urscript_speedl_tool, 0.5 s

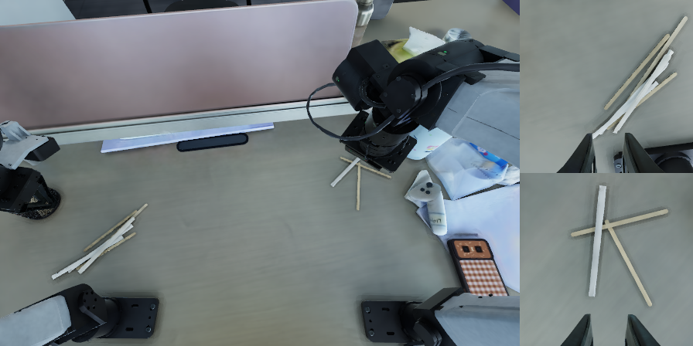R 213 396 239, 24 94 26, 76 -2 -65, 21. L -400 396 139, 1 100 4, 99 -1 -15, 20. Camera 554, 0 90 44, 100 1 0

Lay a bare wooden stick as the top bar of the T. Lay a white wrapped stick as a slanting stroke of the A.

speedl(in_tool([-0.019, -0.019, 0.017, -0.05, 0.01, 0.11]), a=5) # right
rq_move(203) # right
speedl(in_tool([-0.013, -0.004, 0.021, -0.02, -0.06, 0.02]), a=5) # left
rq_move(204) # left
